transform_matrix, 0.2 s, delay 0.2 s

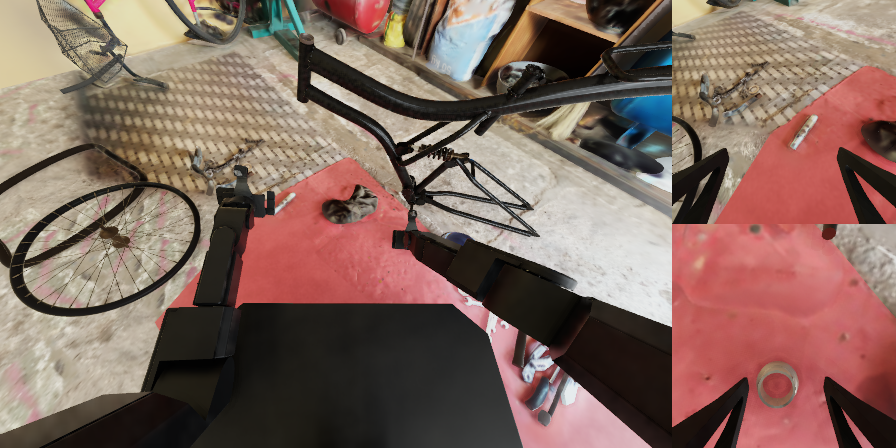R 573 -238 20, 43 -5 -90, -9 -100 2, 68. L 611 275 264, 85 10 -51, 2 -99 -16, 99. Base. Camera 219 26 770, 49 0 -87, 0 -100 0
right matrix: 0.898 -0.086 0.432 0.573 -0.070 -0.996 -0.052 -0.238 0.435 0.017 -0.900 0.020; gripper: 0.068
left matrix: 0.522 0.021 0.852 0.611 -0.122 -0.988 0.099 0.275 0.844 -0.156 -0.513 0.264; gripper: 0.099
base: 0.000 0.000 0.000

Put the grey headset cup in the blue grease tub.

right matrix: 0.898 -0.086 0.432 0.574 -0.072 -0.996 -0.050 -0.236 0.435 0.014 -0.901 0.019
left matrix: 0.522 0.022 0.852 0.611 -0.122 -0.988 0.099 0.275 0.844 -0.156 -0.513 0.264
